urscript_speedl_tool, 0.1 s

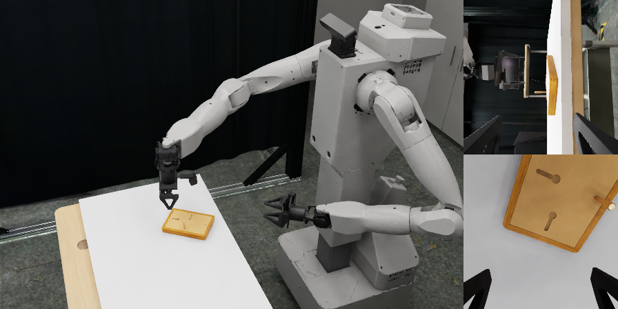R -232 1216 1485, -3 100 1, 11 1 -99, 89. L 133 1283 1505, -98 0 19, 0 100 0, 63. Base. Head 0 29. Camera 1328, 0 56 83, 100 0 0

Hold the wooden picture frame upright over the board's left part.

speedl(in_tool([0.000, 0.000, 0.000, 0.00, 0.00, 0.00]), a=5) # right
rq_move(2) # right
speedl(in_tool([0.000, 0.000, 0.000, 0.00, 0.00, 0.00]), a=5) # left
rq_move(74) # left
set_base([0.048, 0.004, 0.00])
set_head([0.00, 0.00])
